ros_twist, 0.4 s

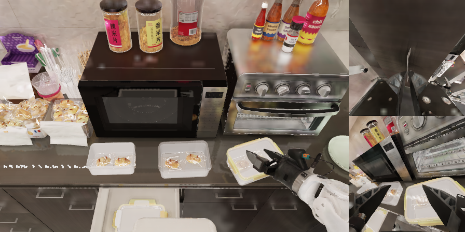R 448 -270 177, 80 49 -34, 34 -85 -40, 76. L 171 138 -111, 81 -54 -22, 26 1 96, 3. Camera 0 3 854, 66 1 -75, 2 -100 1

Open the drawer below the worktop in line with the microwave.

right_twist: {linear: {x: 0.000, y: 0.000, z: 0.000}, angular: {x: 0.00, y: 0.00, z: 0.00}}
right_gripper: {position: 0.076}
left_twist: {linear: {x: -0.023, y: -0.001, z: 0.000}, angular: {x: 0.00, y: 0.00, z: 0.00}}
left_gripper: {position: 0.000}
